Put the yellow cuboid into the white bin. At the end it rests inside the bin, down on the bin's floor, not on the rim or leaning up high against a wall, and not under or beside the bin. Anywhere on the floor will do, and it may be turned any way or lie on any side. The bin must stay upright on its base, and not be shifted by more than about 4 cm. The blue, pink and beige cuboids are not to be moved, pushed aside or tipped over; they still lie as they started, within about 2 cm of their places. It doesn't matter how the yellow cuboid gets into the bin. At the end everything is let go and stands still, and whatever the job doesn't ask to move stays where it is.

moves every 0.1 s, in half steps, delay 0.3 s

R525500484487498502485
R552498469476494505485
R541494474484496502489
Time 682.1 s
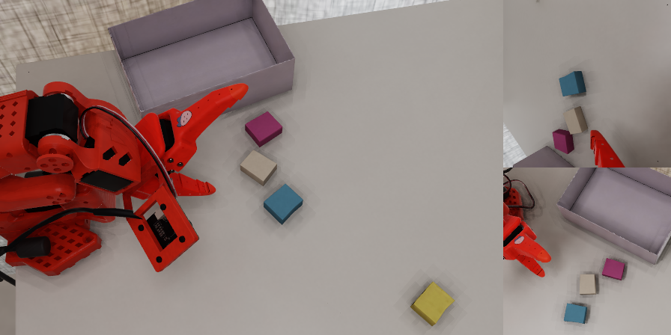C564 R493619303566575505429564471116

R542494476482492503483
R558494467475486504485
R550492473481490502489
R550494473482486503482
R559496466476480505484
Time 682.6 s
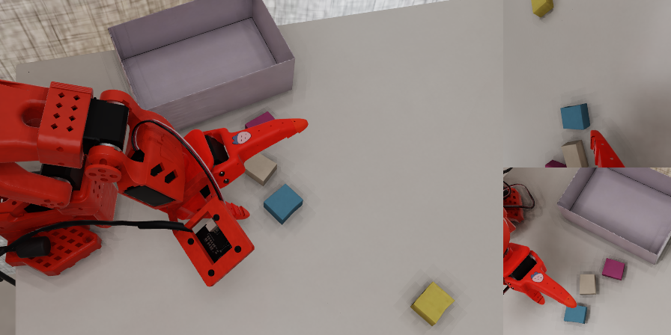C564 R502620297561579496427554458092

R545492474484486502489
R546494475484484502482
R556500468479476508484
R540496477485486504489
R539496478486484505500
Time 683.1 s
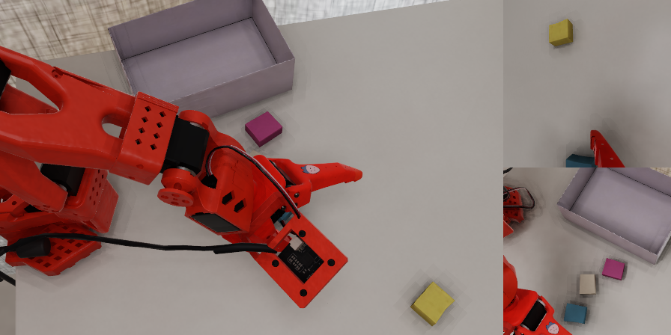C564 R514620290557581490431542441068

R552502469480476510500
R538498477486484505500
R531498482490486503500
R536502478486482505500
R536502478486482505500
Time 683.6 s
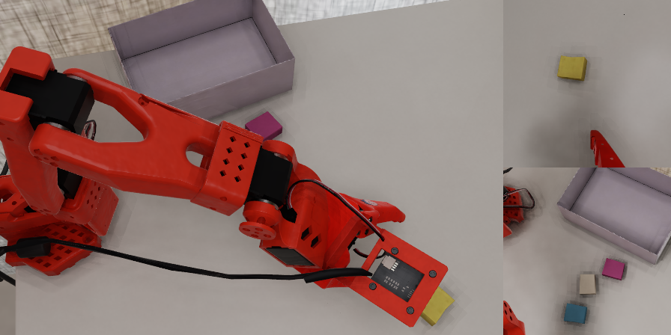C564 R526621283554584488440527424055

R522496486491490502500
R517498490494492502500
R519502488494490505500
R517502490494490505500
R516498491494492502500
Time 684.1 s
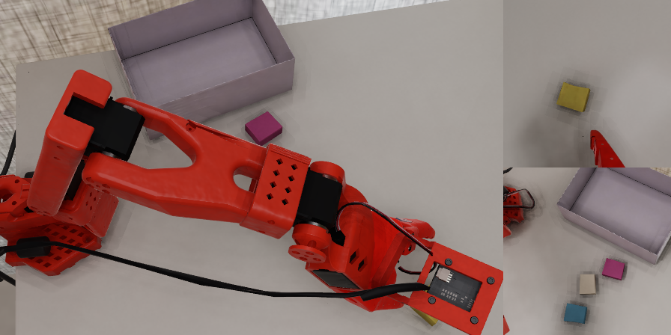C564 R533622279552584487449518416055

R514500492494492502500
R513500490494492502500
R513500490494492502500
R511498492496494501500
R506498495
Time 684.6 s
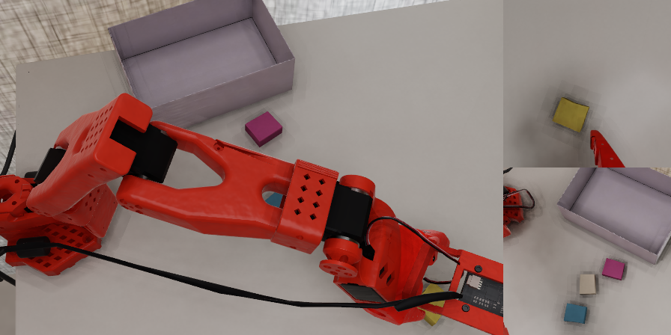C564 R537623277550585487455513412055

R502496499
hold
hold
hold
R500510497500498503500
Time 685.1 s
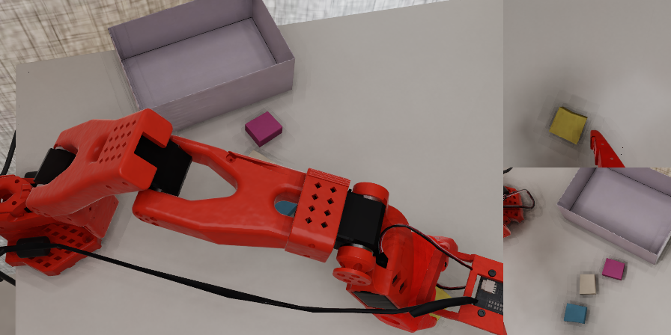C564 R539623276550585486457511410055

R500522497501498504500
R500524497
R502512499501500502500
R503510498
R506510498
R506514498
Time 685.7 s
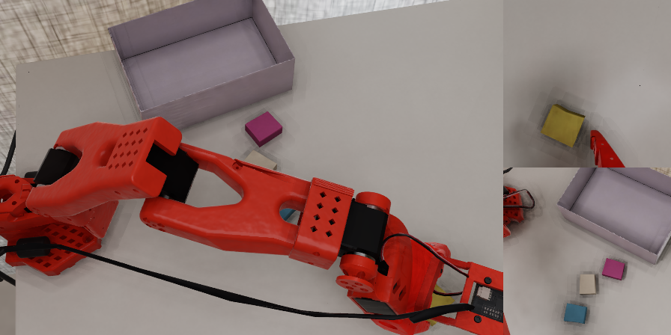C564 R538627276547587487457510410055

R506510498
R505510496
R503506498499500498460
R504500499499500498460
R504496499499500498460
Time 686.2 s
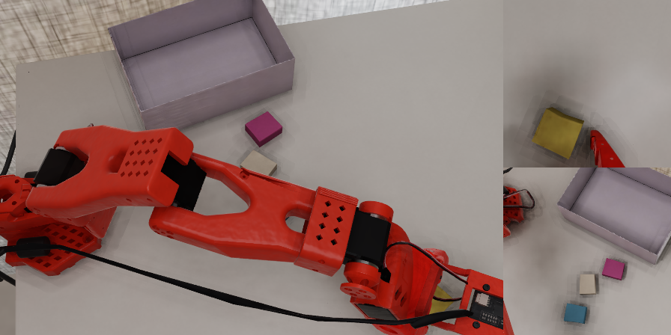C564 R539631276546588487457510410055

R502498499500500500468
R500498500500500500468
R500498500500500500468
hold
hold
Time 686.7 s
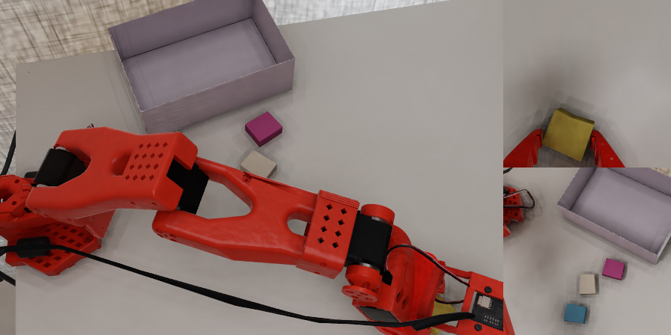C564 R540631275547587487457510410032

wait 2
R491482512500496500490
R482464523500494500490
R474460535498488501490
R467464542498484504490
R480482533497486502490
R495498514
R502502506
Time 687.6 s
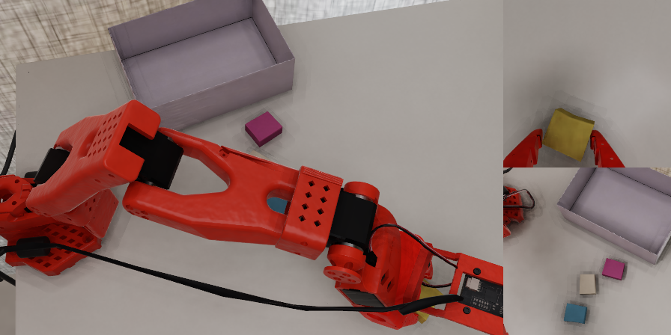C564 R534623280546588489461509408032

R502500506
R502502506
R501502504
R502500503
hold
hold
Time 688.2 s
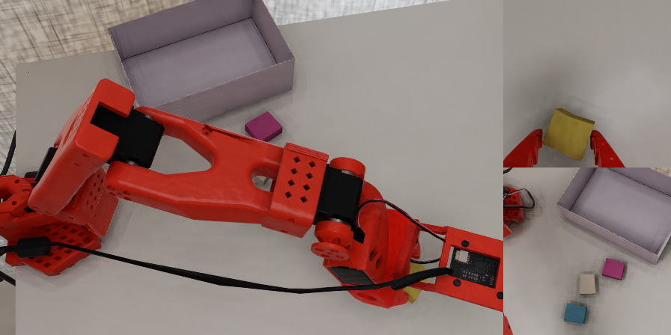C564 R533622281546588489463508407032

hold
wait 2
R481488522498490504490
R464476542498482507490
R458472554496476508490
R454480552496474511490
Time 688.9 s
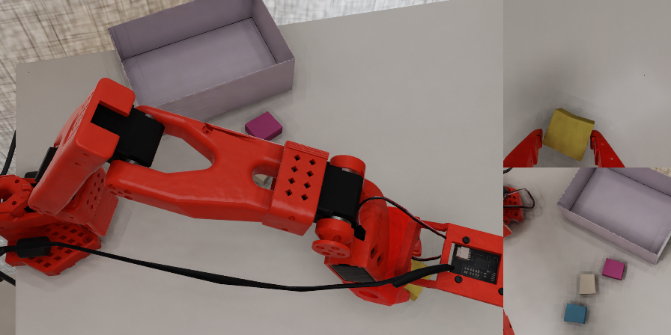C564 R533622282546588490465507407032

R458482544496478508490
R458484544496476508490
R453486550494472509490
R465490536496478508490
R464494535496478508490
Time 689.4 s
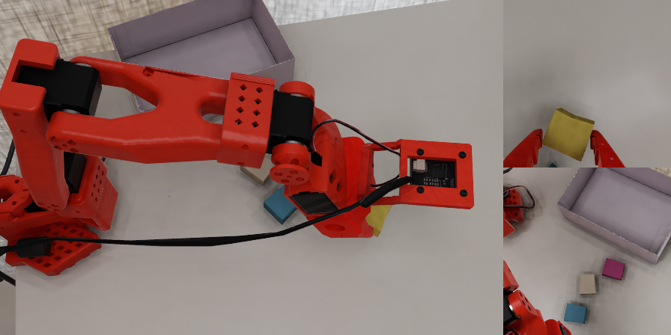C564 R524615294544590496485503401032

R455490546494470509490
R468494534496478505490
R472496529496480505490
R461494542495470506490
R454494549493464508490
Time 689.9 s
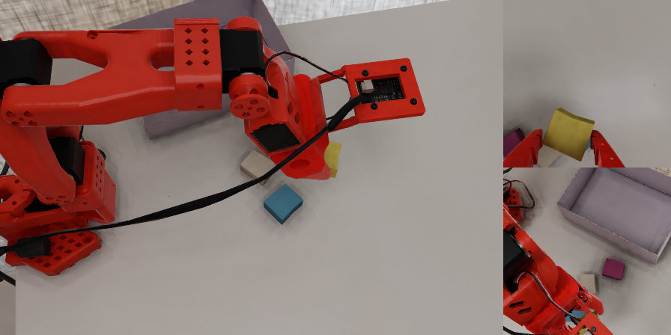C564 R514612306540592502509498400032

R455496544493464508490
R460498543494464505490
R460500543494464505490
R458502541492464506490
R462502539492464506490
